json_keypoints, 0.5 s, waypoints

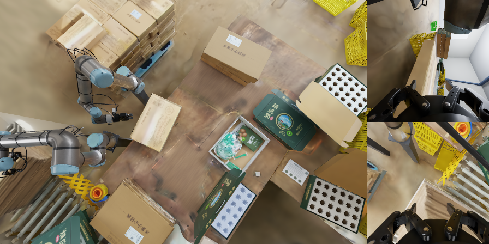R -369 -596 471, -11 -7 -99, 22 -98 5, 87. L 172 -21 247, 85 44 -28, 22 19 96, 87. Camera 689 -138 1547, -5 16 -99, 95 30 0
{"right": {"points": [-356.0, -587.5, 589.8, -380.3, -543.7, 468.3, -357.0, -648.2, 473.2]}, "left": {"points": [69.5, -73.6, 280.9, 184.0, -11.4, 297.9, 160.1, -31.2, 195.8]}}

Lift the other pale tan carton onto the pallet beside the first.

{"right": {"points": [-356.1, -588.3, 590.6, -380.5, -544.1, 469.3, -357.6, -648.6, 473.9]}, "left": {"points": [69.2, -34.5, 179.3, 184.0, 1.1, 232.6, 183.5, 1.5, 125.0]}}
